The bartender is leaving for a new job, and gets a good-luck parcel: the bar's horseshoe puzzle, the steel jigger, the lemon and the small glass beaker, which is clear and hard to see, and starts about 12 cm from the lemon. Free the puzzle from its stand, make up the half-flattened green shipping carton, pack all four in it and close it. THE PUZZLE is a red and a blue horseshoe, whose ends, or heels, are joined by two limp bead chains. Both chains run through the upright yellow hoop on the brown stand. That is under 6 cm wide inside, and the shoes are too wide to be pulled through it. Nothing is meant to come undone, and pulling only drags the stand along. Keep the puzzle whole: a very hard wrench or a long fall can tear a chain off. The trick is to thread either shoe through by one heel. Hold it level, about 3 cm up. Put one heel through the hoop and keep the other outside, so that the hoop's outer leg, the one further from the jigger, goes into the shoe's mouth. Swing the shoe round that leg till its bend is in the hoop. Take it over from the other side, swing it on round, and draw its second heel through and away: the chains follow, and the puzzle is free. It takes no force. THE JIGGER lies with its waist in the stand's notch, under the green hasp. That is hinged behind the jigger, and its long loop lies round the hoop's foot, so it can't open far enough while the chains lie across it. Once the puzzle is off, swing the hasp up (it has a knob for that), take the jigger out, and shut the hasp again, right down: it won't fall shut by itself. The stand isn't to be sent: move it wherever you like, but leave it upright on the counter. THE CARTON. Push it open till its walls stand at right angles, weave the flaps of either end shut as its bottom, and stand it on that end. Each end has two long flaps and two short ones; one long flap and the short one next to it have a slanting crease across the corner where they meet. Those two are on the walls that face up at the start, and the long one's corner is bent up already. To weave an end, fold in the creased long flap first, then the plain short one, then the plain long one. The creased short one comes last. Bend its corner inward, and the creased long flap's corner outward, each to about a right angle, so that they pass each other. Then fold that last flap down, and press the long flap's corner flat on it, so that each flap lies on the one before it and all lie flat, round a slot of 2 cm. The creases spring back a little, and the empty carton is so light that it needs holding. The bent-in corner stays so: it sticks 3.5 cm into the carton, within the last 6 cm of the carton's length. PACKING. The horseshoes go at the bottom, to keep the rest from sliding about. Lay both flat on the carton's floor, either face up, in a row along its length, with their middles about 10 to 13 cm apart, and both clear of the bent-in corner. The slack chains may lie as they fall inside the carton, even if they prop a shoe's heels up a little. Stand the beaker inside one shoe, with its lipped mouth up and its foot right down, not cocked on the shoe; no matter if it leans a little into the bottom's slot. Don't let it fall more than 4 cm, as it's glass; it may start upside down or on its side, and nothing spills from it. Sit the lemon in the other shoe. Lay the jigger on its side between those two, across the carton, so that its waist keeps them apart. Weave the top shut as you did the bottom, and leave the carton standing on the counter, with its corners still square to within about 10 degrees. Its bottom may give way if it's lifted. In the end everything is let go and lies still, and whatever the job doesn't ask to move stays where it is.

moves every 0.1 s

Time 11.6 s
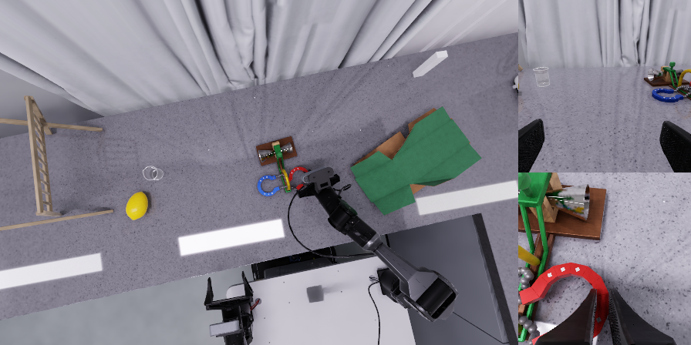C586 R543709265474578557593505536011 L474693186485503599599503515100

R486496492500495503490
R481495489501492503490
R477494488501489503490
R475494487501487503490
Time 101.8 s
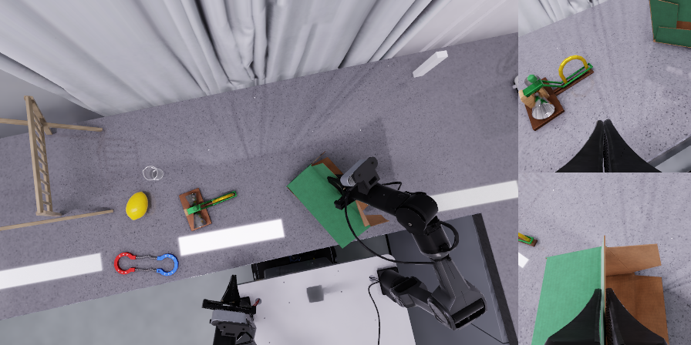C586 R551668258446578532573524565003 L481679190508554584595521477000

R491476492520491490498
R490478493520491490498
R488481494519492489498
R479485498518493491498
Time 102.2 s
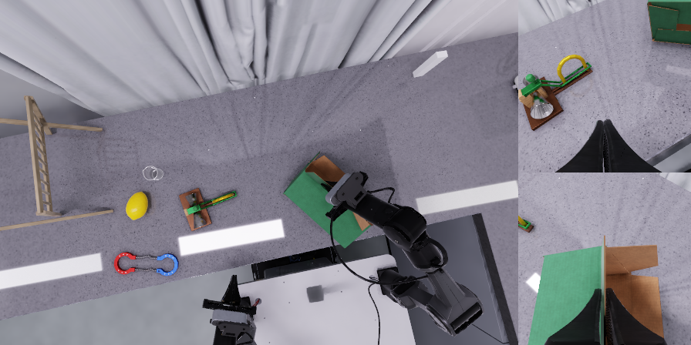C586 R546666254453579538566503575003 L482679190509555583595521476000

R471488502517494493498
R465492507516496495498
R460496509516497496498
R460498506515498496498
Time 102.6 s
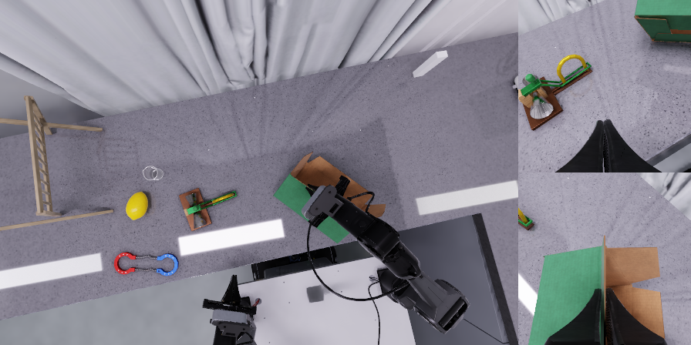C586 R534666252457578545558485580003 L482679190509555583595521476000

R462500502514498496498
R469501493514500497498
R472503487514502498498
R472507483514503498498
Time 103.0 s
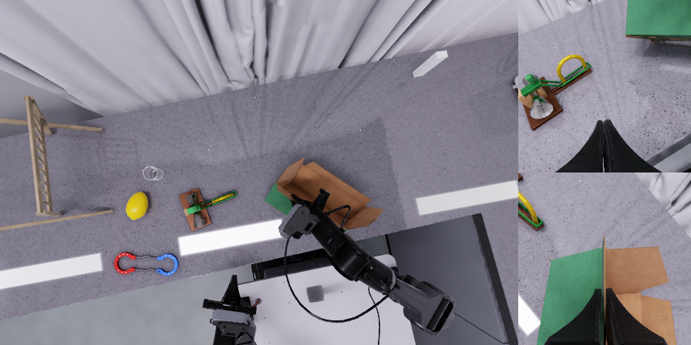C586 R524669243462576552552472580003 L482679190509555583595521476000

R473509483514503498498
R477509487516503497498
R481507490517503497498
R482495489518502500498
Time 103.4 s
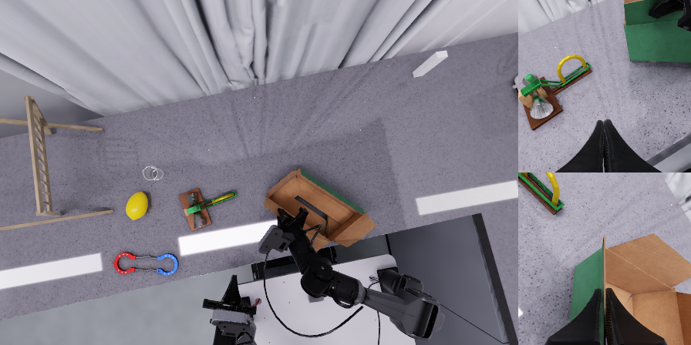C586 R516682234472576559548458577003 L482679190509555583595521476000

R482482489517501504498
R486476497514501506498
R487479497512500506498
R487482498510500506498
